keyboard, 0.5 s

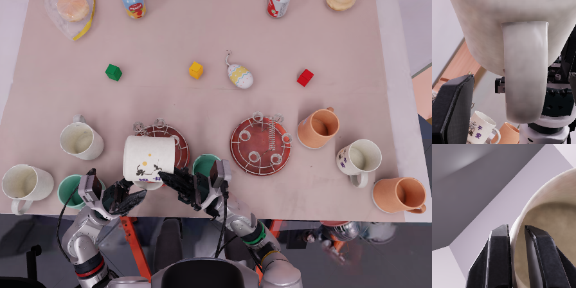R -84 540 88, -67 -67 32, -10 51 86, 9. L -138 614 79, 77 -47 44, 14 -55 -82, 54. Camera 853, 2 97 26, 100 -2 0

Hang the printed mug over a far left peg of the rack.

R> x9 L> d10 r3 w4 x39
